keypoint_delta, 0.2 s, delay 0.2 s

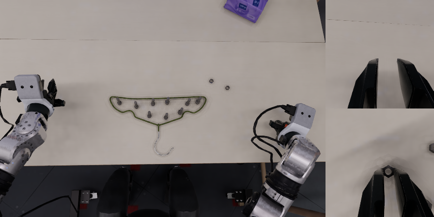R 379 689 137, 18 81 55, 94 3 -34, 12. L -279 626 231, -9 48 87, 100 0 10, 22. Camera 719, 5 97 25, 100 -5 0

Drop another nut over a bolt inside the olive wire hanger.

R457491489473484518452485536 L500500500505500501496500500
